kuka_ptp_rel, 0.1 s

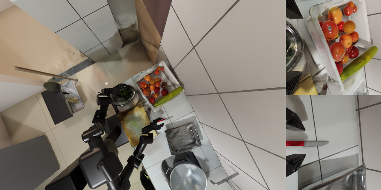R joints -21 -2 35 -98 -46 41 -64, 554 -17 58, 78 -12 -62, -15 -99 -1, 51. L joints 4 7 48 -130 -31 47 -91, 369 443 144, 75 -31 -58, -36 -93 2, 103. Camera 458 278 1339, 2 5 -100, 90 -44 0

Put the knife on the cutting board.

R: PTP_REL {A1 -1.38, A2 -1.50, A3 2.36, A4 2.28, A5 -2.45, A6 -3.41, A7 -0.33}
R: GRIP(50.3)
